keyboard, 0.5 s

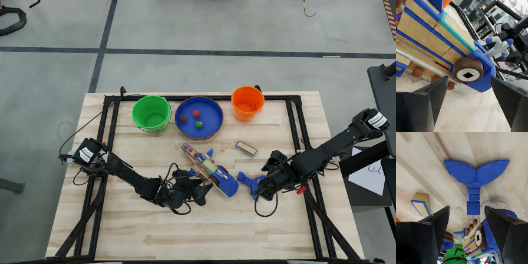R 237 922 244, -35 92 18, -45 0 -89, 49. L 16 927 213, 85 36 39, 52 -70 -49, 59. Camera 1021, -1 90 43, 100 2 0

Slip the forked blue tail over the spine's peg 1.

R> a23 f28 s6 x1 L> x1
